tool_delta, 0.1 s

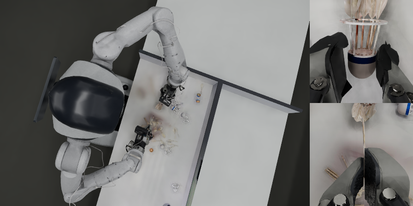R -38 1339 -7, 38 42 82, 92 -9 -38, 0. L 51 1418 158, -32 78 -53, -86 0 51, 24. Camera 1462, 0 100 10, 100 0 0

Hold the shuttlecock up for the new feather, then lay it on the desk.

R498496506498502482500 L512505494511506486493
